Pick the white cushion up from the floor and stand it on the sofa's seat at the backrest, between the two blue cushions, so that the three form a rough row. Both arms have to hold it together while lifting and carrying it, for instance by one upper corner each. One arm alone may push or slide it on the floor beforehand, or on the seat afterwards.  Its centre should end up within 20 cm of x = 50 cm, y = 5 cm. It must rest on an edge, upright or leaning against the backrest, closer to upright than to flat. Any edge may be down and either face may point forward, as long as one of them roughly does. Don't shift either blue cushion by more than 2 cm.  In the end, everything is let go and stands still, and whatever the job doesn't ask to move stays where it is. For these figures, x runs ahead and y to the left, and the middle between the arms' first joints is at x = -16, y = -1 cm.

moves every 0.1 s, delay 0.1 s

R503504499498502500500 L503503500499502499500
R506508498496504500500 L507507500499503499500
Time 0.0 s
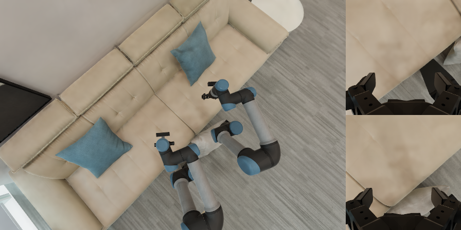C580 R570784333498600499600502503085 L480784244499600498600501507085

R514519495491509499500 L516516499497507497500
R519527492488513499500 L522523498495510496500
R527536490484517499500 L529530498494513495500
R530539490482518499500 L532532498493514495500
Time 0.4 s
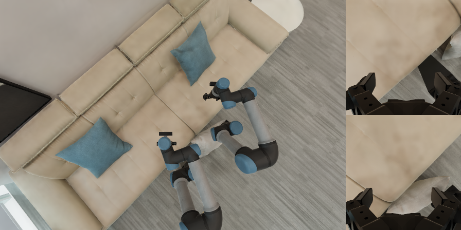C580 R576792331498599488599500489085 L487790244503600494600497497085

R534542490481519499500 L536534499493515494500
R534542490481519499500 L536534499493515494500
R535543490481520499500 L537535499493515494500
R536543490481519499500 L538536499493515494500
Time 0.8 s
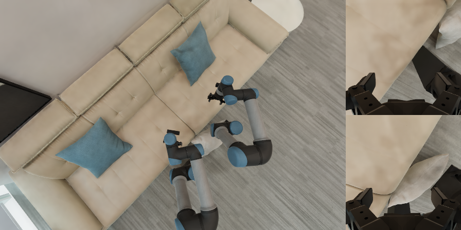C580 R588806328494594466594494467085 L499801244508599485597489479085

R537545490481519499500 L539536499493515494500
R538545490482519499500 L540537499493515494500
R539547490481519499500 L541538499493515495500
R541547490481519499500 L541539499492515495500
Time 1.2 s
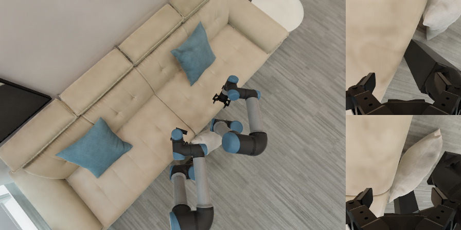C580 R602822325485584449584483448085 L514814245511596476590480462085

R541549490481519499500 L542540499492515495500
R541549489482519499500 L543541498492515494500
R540551488482518499500 L544543497493515494500
R540551487483518499500 L543544496493514495500
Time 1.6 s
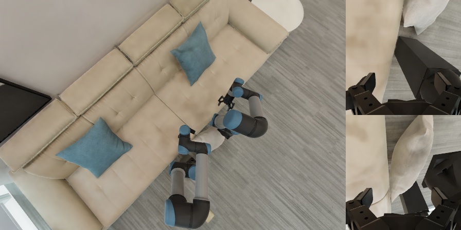C580 R617840322472571436569469435085 L529827245512593466580471448085

R538553484483517499500 L543547495494513495500
R536554482484517499500 L544549494494513496500
R531556478486514500500 L542553490494511496500
R527555476488513500500 L540554488495510497500
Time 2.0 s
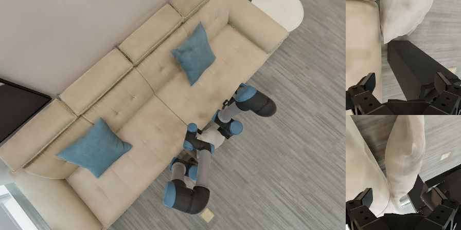C580 R632862316457558430553454429085 L547847244511590457568462438085

R516546475492508500500 L530549486496506498500
R509537477494505500500 L523542486497504499500
R501523483497502500500 L512528488
R499515487 L507520490
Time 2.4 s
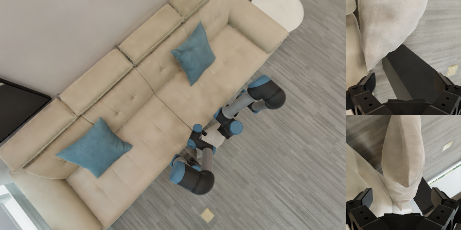C580 R636874310453553430549449429085 L555860241511588455564459435085

R498505493 L502509493
R498502495 L500505494
R498500498 L499501496
R498500498 L498501496
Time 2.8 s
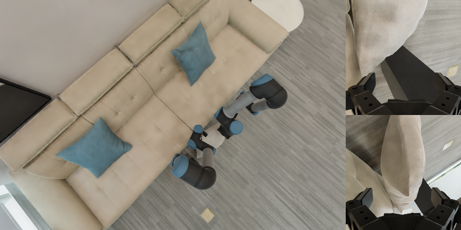C580 R635875308453553430548449429085 L556862240511588454564459436085

R499499498 L498501497
R499499498 L498501497
L499501498
hold
hold
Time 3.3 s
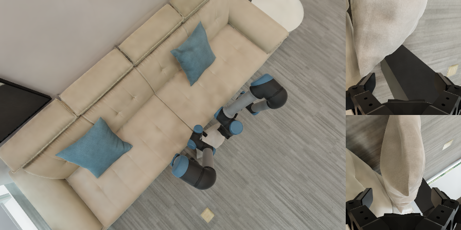C580 R635875308453553430548449429085 L555862239510588454564459436085

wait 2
R497504495
R493508490
R488513482
R486516479
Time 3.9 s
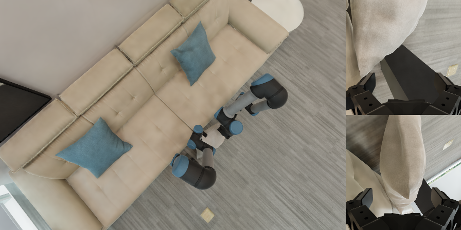C580 R632878304453553430548449429085 L555862239510588454565459436085

R486516479
R488514481
R490511485
R492510487
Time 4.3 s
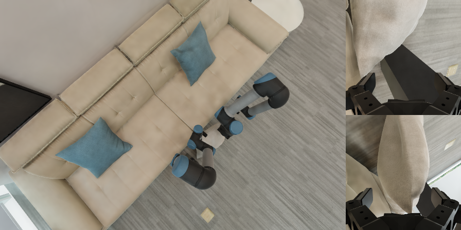C580 R628883297453553430548449429085 L555862239510588454565459436085

R493508490
R494507490
R495505493500500499494
R497504495500500499494
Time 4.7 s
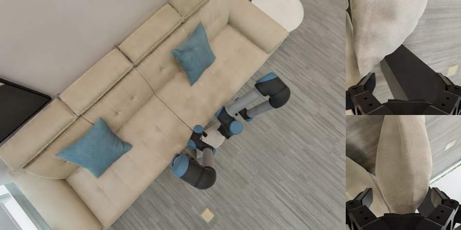C580 R626886294453553430548449429084 L555862239510588454565459436085

R499501498500500500485
R500500500500500500490
R501499501500500500481
R501499502500500500489
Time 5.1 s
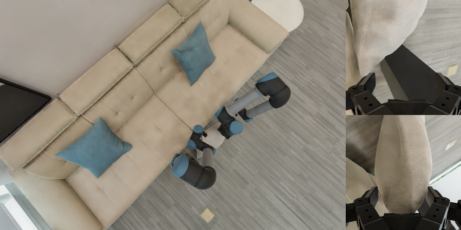C580 R626886294453553430548448429066 L555862239510588454565459436085

R502499502500500500460
R501499502500500500460
R501500501500500500460
R501500501500500500460
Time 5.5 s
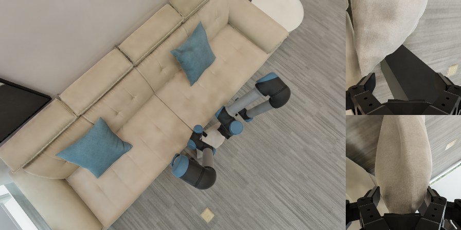C580 R626885294453553430548449429064 L555862239510588454565459436085

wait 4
R500499500501499500490
R499498499501498500490 L501500500
R497497497502496501490 L501499501
R496496496503494502490 L501499501
R495494494504493503490 L501499502
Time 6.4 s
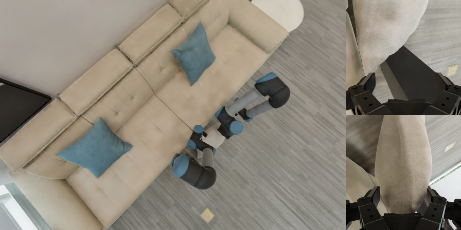C580 R626884294456555429552451430063 L556862239510588454565459436085

R495494494504493503490 L502498503
R495494493503493503490 L502498503501500499500
R495494493503493502490 L502498503
R496494493503493502490 L502498503
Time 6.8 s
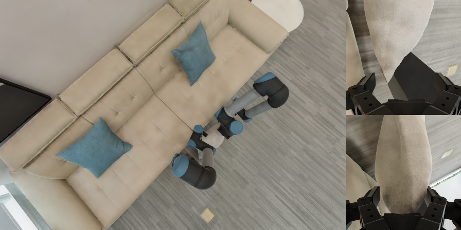C580 R624882292459556428559456433063 L556862239511588454564458436085

R496494493504493502490 L502498503
R497495495503494502490 L502498503
R497496495502496502490 L502498503
R499498497 L502498503
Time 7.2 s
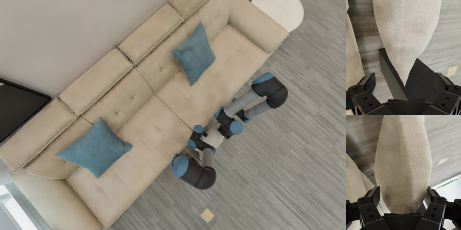C580 R623881290463558427565460435063 L556862240511588454564458436085

R499499498 L502498503
L501499502
hold
hold
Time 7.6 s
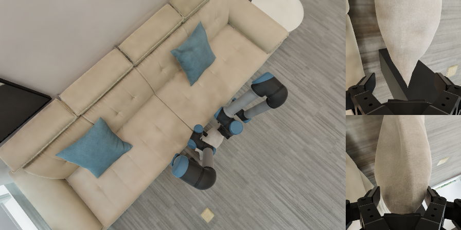C580 R623881290463558427565460435063 L556861240511588454564458436085

hold
L501506496
L501512492
L502524485
L502531482
L503533481
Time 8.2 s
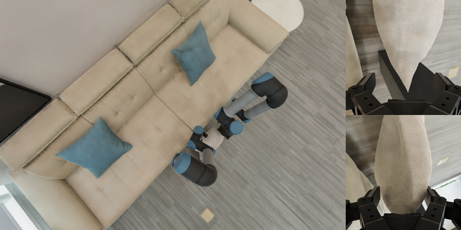C580 R623881290463558427565460435063 L558869236511588455564459435085

L502529483
L501523486
L500519487
L500515489
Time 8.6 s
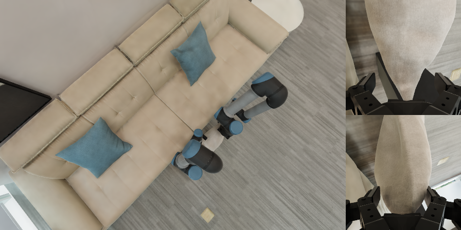C580 R623881290463558427565460435063 L559877232512589455564459435085

L500513490
L499510493499501501494
L499507494499501501494
L498503496499500501486
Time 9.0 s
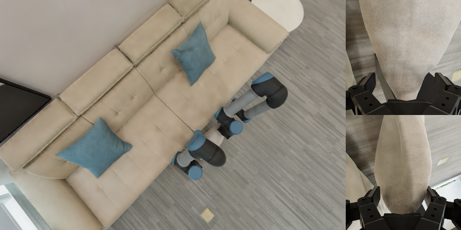C580 R623881290463558427565460435063 L559880230511588454564459435079

L498500498499500501492
L498499499499500501484
L498498499500500501491
L498499499500500500460
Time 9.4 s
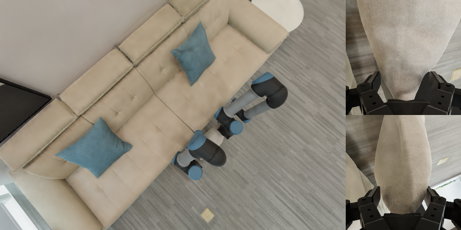C580 R623881290463558427565460435063 L559880230510588454564459435067

L498499500500500500460
L498500500500500500460
L498500499500500500460
hold
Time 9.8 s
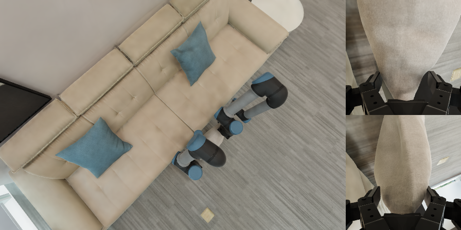C580 R623881290463558427565460436063 L559880230511588454564459435066

hold
hold
hold
R501498503 L501499502
R502497507501499500490 L502498505500499501490
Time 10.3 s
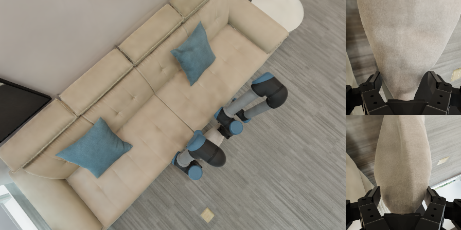C580 R623880290463558427565460436062 L559880230511588454564458435066

R503493515501498499490 L506496512501498500490
R504490521502497499490 L508494516502497500490
R503484530502497498490 L510491523502497499490
R501480534503496498490 L509489527503496499490
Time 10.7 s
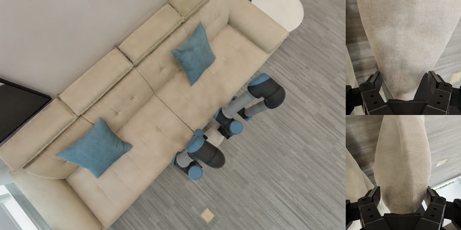C580 R624877296465559427567461437062 L561878235512589456565459436066

R489477528503495497490 L500487520502495497490
R479476519502495497490 L491486511502495496490
R468480502500495497490 L480484493500495497490
R465484491499495498490 L477484482499495498490
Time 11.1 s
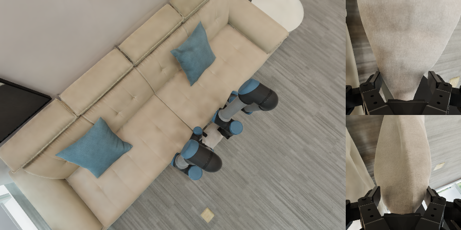C580 R616868303473562426569460440062 L558872238518589458568458440066

R463489481497494499490 L476482471498494500490
R464490479497494501490 L479481468497494501490
R466491480496493503490 L485475467496492503490
R467490482496491504490 L490472467495491503490
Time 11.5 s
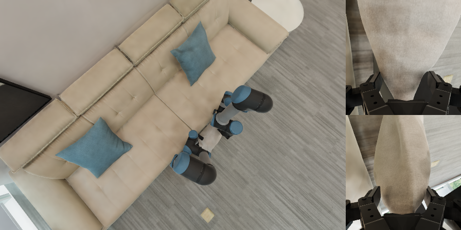C580 R605865297477559423573458446062 L551866228520588456572457446065

R470489486494489505490 L499467469495489505490
R472488489494488506490 L504465471495488505490
R475488492494487507490 L511462475495487507490
R475488493494487507490 L514461477494487506490
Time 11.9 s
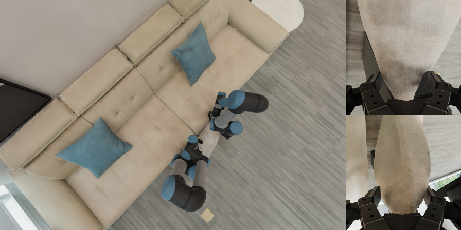C580 R595861293485553416583461460062 L551854218521586454582459460065

R475486494493486507490 L518460480494486507490
R475485495493486506490 L521459483494486506490
R475484496492485506490 L523456487493485505490
R475483496492484505490 L524455489492485504490
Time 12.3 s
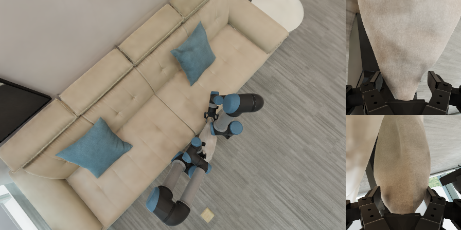C580 R585855292498544410592466482062 L559838210522583450592464482065

R476481496490486500490 L515452495491487499490
R477480496489488495490 L507452499491489495490
R480483499490494488490 L490461506492494488490
R482486501492497486490 L480473509493497485490
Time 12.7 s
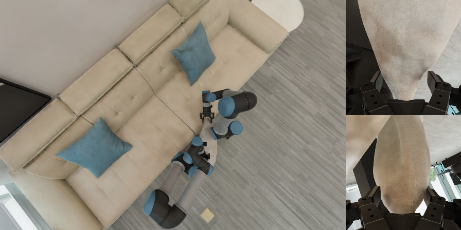C580 R578849291512533406592460497062 L560824209532577445591459497064

R479488505494499483490 L470481513494499483490
R474488507494498484490 L467481514495498483490
R463485510493496485490 L463475517494496485490
R455483512492494486490 L459470519494494486490
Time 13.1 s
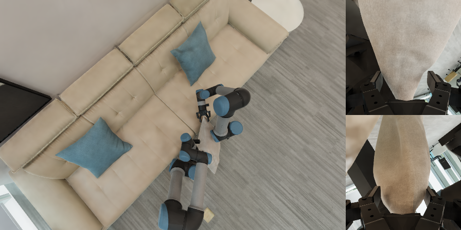C580 R569844294519523405582443503062 L548817213548564440581441503064

R448478515492493488490 L458464521493493488490
R447475516493493490490 L457462522494493490490
R447469519496494492490 L457461524496494492490
R449466521498495493490 L456461524498495494490
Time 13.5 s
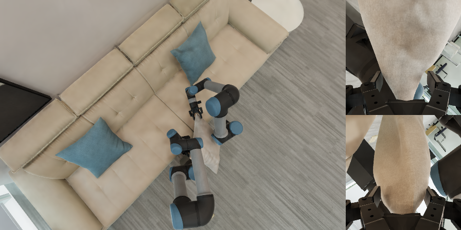C580 R550835301530512405573434515062 L533804221561552440572432515063

R453459525501497495490 L456464525502497495490
R456456527503499496490 L456467526504499496490
R461450531507502497490 L455471527508501497490
R464447532509503497490 L455473528509503498490
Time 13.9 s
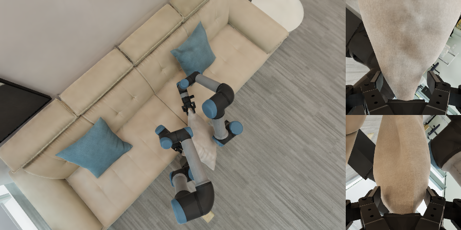C580 R534820311533513406569429514061 L517792230565550443568428513063

R469443534511506498490 L454475531512505499490
R472440536513507499490 L453476533513507500490
R479437537515511502490 L450477539515510501490
R483436537516512503490 L450476543515513503490
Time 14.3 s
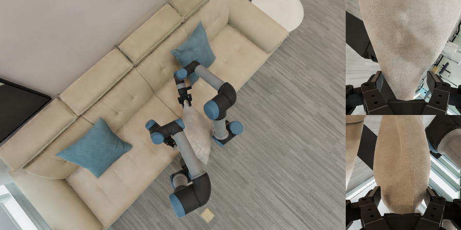C580 R525798324525528407569428497061 L500783241561559447568427496063

R490441535515515505490 L451476547514515505490
R493445533514516507490 L454476547514515507490
R496453530512516509490 L455476548513515509490
R495457529512516510490 L456476549512516510490
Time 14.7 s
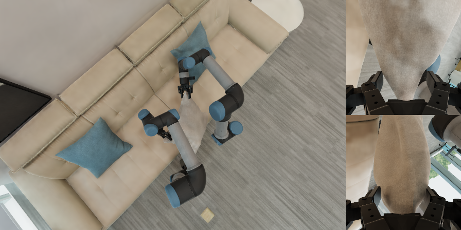C580 R522776337502547412572438469061 L481773260543574449571437468062

R491464528511515512490 L453476551511515512490
R486468528511515513490 L450476552511515512490
R476475530511513514490 L445478552510513513490
R470479531511512513490 L442480552510512513490
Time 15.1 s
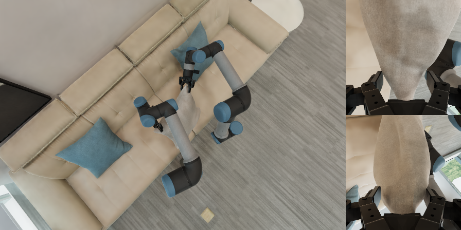C580 R516766347479557420573455449061 L462765278522586454572454448062

R461486533510510513490 L439485551509510513490
R456490534509509512490 L438488550509509512490
R450498537508507512490 L436494550508507511490
R447502538507506511490 L435498549508506511490
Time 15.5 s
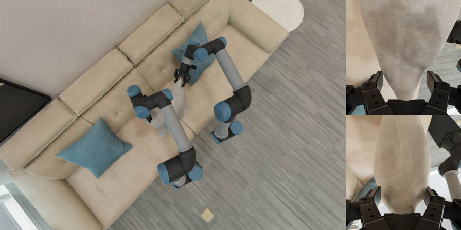C580 R503763358464561429573470438061 L443761294506592461571469437062

R445510540506505510490 L436505548506504509490
R445513540506504508490 L438509547505504509490
R452518537504503506490 L447513542504503506490
R458518533503502505490 L455515536504502505490
